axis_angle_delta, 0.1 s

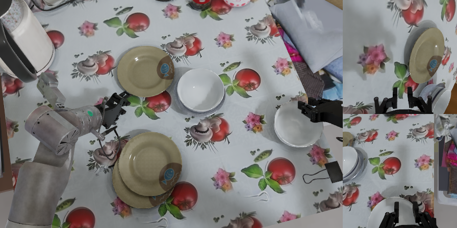R 363 -343 90, 68 29 -67, 17 -96 -24, 26. L 478 90 55, 39 -48 -79, 50 -61 62, 19. Camera 133 52 878, 34 -9 -94, -24 -97 0

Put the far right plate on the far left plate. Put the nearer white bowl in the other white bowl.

right position: -0.8 -1.3 0.0; rotation: -0.01 0.30 0.95 1.5; gripper: 2.6
left position: 1.9 -0.7 -0.3; rotation: 0.74 0.47 0.47 2.1; gripper: 1.8
